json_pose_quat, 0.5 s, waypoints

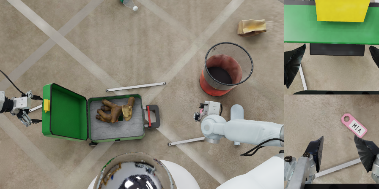R 362 -333 176, 37 -11 -92, -27 -96 0, 45. L 418 383 329, 0 -62 -78, -100 0 0, 92. Camera 99 -10 1425, 30 -3 -95, -10 -99 0
{"right": {"position": [0.362, -0.333, 0.176], "rotation": [0.029, 0.971, -0.133, 0.197], "gripper": 0.045}, "left": {"position": [0.418, 0.383, 0.329], "rotation": [0.233, 0.667, -0.669, 0.232], "gripper": 0.092}}

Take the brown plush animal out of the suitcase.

{"right": {"position": [0.401, -0.146, 0.196], "rotation": [0.023, 0.972, -0.129, 0.195], "gripper": 0.047}, "left": {"position": [0.418, 0.382, 0.329], "rotation": [0.236, 0.664, -0.670, 0.233]}}
